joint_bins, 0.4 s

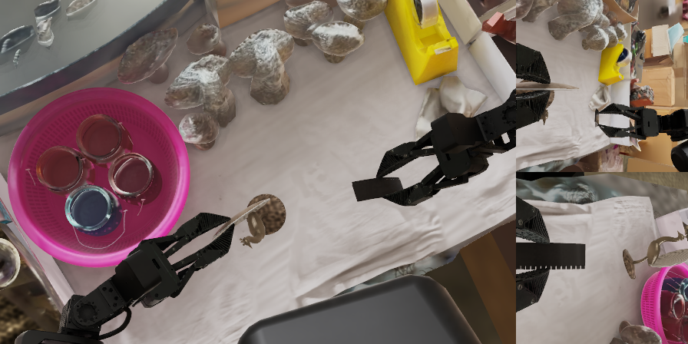R joints 7 -50 21 -97 -4 1 67, 262 -195 134, -11 71 -69, 99 2 -14, 31. L joints 35 30 -4 -121 -2 3 -48, 257 69 207, 32 -84 -44, -94 -35 -3, 9. Camera 168 42 1230, 15 -4 -99, -25 -97 0

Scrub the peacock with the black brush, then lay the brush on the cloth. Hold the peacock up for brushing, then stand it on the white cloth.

132 132 116 133 81 131 158 0 132 110 139 153 170 92 120 0
